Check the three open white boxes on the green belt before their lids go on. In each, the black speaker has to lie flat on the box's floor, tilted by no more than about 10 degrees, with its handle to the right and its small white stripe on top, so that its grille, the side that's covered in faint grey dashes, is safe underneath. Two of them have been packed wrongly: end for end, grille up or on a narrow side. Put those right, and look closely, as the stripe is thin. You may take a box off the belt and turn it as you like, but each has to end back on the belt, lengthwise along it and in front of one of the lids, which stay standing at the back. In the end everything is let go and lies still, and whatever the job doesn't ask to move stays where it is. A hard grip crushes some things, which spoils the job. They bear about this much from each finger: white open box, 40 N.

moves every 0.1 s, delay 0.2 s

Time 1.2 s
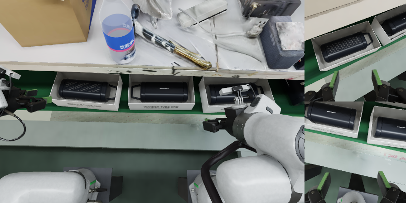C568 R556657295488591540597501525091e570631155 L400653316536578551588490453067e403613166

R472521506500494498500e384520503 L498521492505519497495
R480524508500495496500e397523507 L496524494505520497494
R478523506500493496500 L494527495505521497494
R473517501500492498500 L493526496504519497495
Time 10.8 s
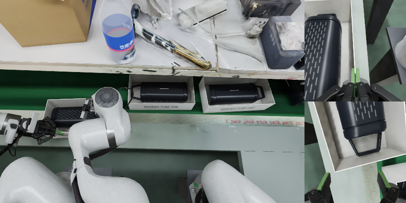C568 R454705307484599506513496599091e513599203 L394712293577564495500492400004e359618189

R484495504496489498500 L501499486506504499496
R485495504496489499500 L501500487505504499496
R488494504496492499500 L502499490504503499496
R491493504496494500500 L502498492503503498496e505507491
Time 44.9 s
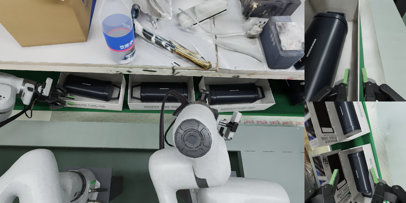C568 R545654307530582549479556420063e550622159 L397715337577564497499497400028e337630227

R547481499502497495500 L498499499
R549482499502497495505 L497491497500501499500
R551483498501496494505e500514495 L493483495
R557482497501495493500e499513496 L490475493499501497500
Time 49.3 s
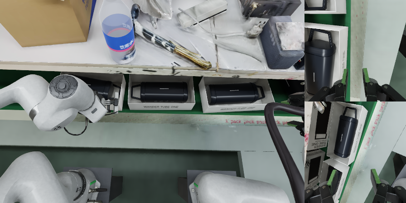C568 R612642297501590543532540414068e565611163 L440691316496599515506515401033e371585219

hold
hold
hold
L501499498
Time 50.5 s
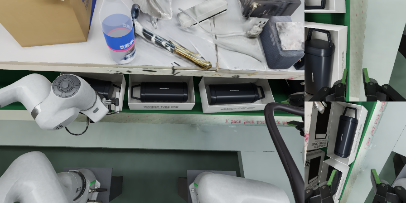C568 R612642297501590543533540414068e565611163 L440691317496599514506514401033e372584220

L502490508504506501500e513495489
L503487512506508501500e519493485
L504484516508510502500e526491482
L505482520509512503500e532489481
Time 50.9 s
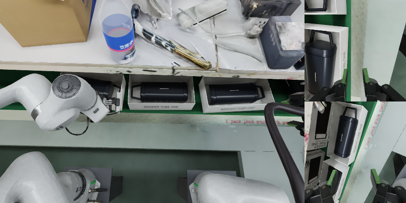C568 R612642297501590543533540414068e565611163 L442689317496598517503517402033e374584218

L506482521510514504500e538487481
L508483523511516506500e545486482
L509485525511518507500e551485484
L511488525511519509500e556485487
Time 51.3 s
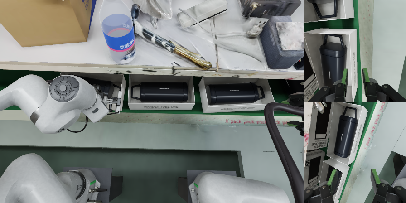C568 R612642297501590543533540414068e565611163 L444681322497596528492527404033e382582211

L512491525510521511500e559486490
L513495525510522513500e562487494
L514499526509523514500e564488498
L515504526508524515500e565490502
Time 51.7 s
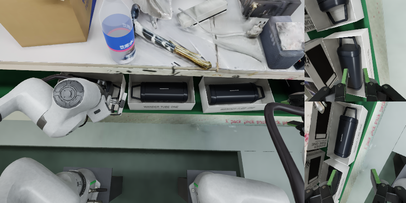C568 R612642297501590543533540414068e565611163 L449676328495592540472537411033e396580205

L515509525507525516500e565491507
L515513525506525516500e564493512
L516518524505525517500e562495516
L516522522504526517500e560497521
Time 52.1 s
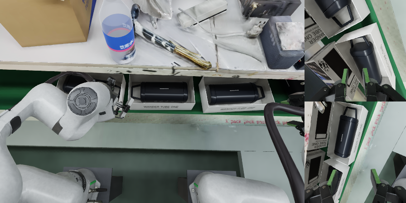C568 R612642297501590543533540414068e565611163 L454676333492586550448539424033e413578203

L516526521503526517500e557498525
L516529519502526516500e553499529
L515532517501526516500e549500532
L515534515501525515500e544501534
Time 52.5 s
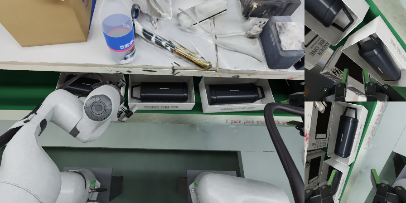C568 R612642297501590543533540414068e565611163 L459682338490582556425531441033e430578206

L514534513500524514500e539501536
L514533511500524513500e534501537
L514531509500523511500e528501537
L515529507500522510500e524501537
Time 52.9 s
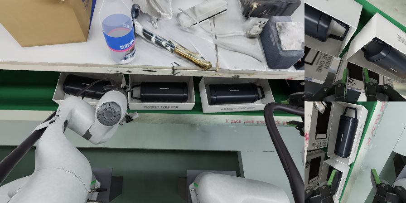C568 R612642297501590543532540414068e565611163 L463692340490580559410518460033e444580212

L515527506500520509500e519500536
L515524504500519508500e515500534
L515520504500518506500e512499533
L515517503500517505500e508499531
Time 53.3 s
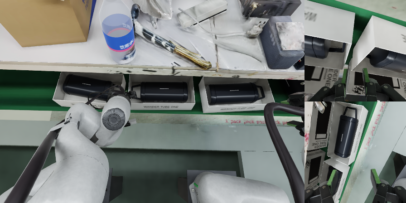C568 R612642297501590543532540414068e565611163 L465701340492579561403508477033e452581219

L514514503500515504500e505498529
L513511502500514503500e503498526
L513508502501512502500e501497523
L512504503501510501500e498496520
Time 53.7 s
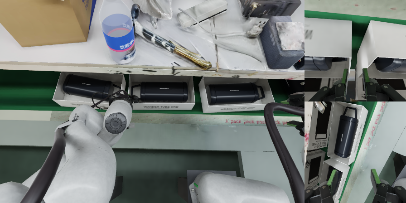C568 R612642297501590543532540414068e565611163 L467707339494579561401501490033e456582224

L511501504501507500500e497496517
L509498505501505499500e495495514
L509496505501504498500
L508495506501504498500
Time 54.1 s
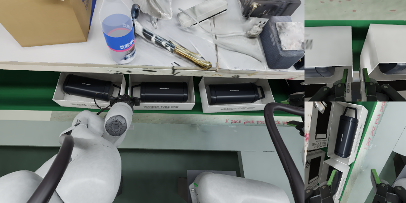C568 R612642297501590543532540414068e565611163 L468709338495579562400498495033e457582227

L507495506501504498500
L506496505501503498500
L504498503
L502500500
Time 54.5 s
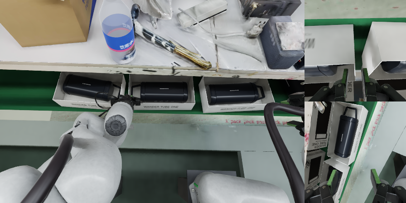C568 R612642297501590543532540414068e565611163 L470708340498578562400499498033e456582229

hold
hold
hold
hold
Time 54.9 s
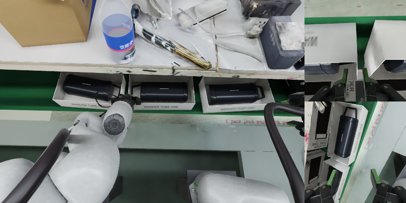C568 R612642297501590543532540414068e565611163 L471708340500578562400501499033e455581231

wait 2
L498499500
L498499500
hold
L498505510
L498510519
L498515528
L500516535
L501521528500499499493
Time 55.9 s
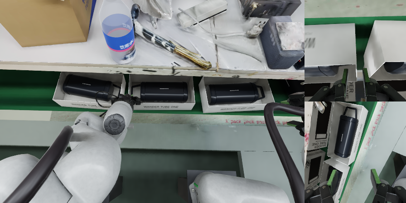C568 R612642297501590543532540414068e565611163 L469710342499578562400499499033e457582236

L502526519500498499493
L503521510500498499469
L504514506501499499474
L506506505501499499477
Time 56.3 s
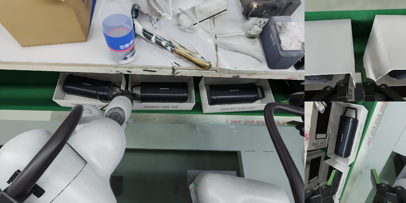C568 R612642297501590543532540414068e565611163 L468716348498579562400499499023e461585245

L505503505501499499487
L500503504
L500503504
L500503504
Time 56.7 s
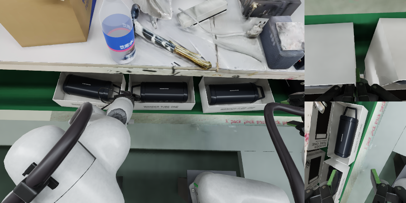C568 R612642297501590543532540414068e565611163 L469717348499578562400499500004e463586246

L500503504
L500503504
L500503504
L500503504
L503492504500499501496
L505482504500499503496
L508480502499495504496
L510479500500492504496
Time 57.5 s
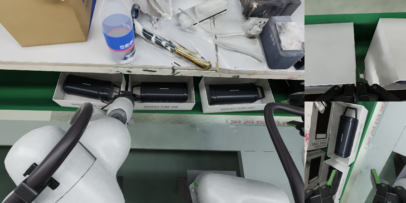C568 R612642297501590543532540414068e565611163 L469717348498578562400498499004e464586244

L512483499501488503496
L514486501502484502496
L516488490503481501496
L518488480504478500496
